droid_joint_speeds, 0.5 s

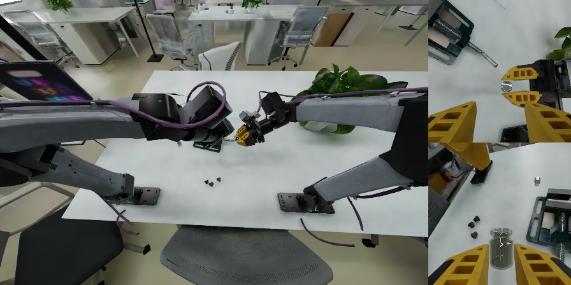R joints 26 92 55 -34 -63 -54, 209 -80 148, -27 87 -42, 96 18 -23, 20. L joints -70 86 74 -38 -20 -88, 187 -11 213, 52 -45 -73, 24 -74 63, 44. Camera -79 2 554, 55 4 -83, 4 -100 -2

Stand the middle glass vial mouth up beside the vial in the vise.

[0.00, 0.00, 0.00, 0.00, 0.00, 0.00, 0.83, 0.00, 0.08, -0.02, 0.09, 0.00, -0.02, 0.53]
